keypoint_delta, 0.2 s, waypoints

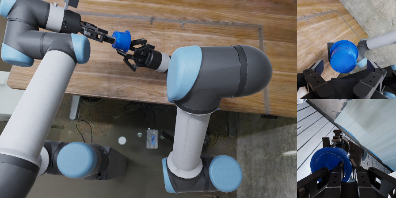R -86 675 408, -83 -56 -2, -37 58 -73, 9. L -124 622 425, 83 56 3, 42 -59 -69, 85. Camera 969, 1 95 31, 100 -1 0

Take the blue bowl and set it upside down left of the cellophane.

R482484498496505492503494505 L500500500
